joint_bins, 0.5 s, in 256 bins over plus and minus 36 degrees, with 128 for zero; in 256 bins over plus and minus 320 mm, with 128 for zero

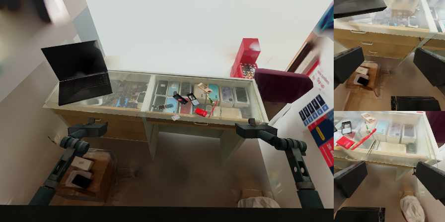R joints -100 76 98 -102 20 46 -8, 599 -410 94, 74 0 -67, 1 -100 1, 80. L joints -80 -89 104 -103 15 46 -19, 604 402 95, 75 0 -67, 0 -100 0, 80. Torso joints 364. Base. Camera 108 2 832, 63 2 -78, 1 -100 -1

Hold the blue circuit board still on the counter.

128 128 128 128 128 128 128 255 128 128 128 128 128 128 128 254 128 137 128 132
